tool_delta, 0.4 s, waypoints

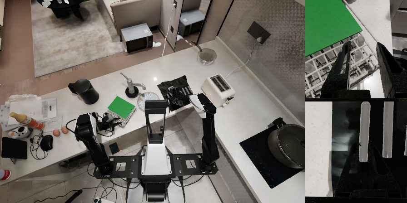R 148 1022 550, -21 83 52, 92 0 38, 10. L -227 945 337, 80 42 43, 48 -3 -88, 30. Camera 1042, 0 89 46, 100 0 0

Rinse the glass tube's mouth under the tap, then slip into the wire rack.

R540480456510509492490 L551486507507504484501
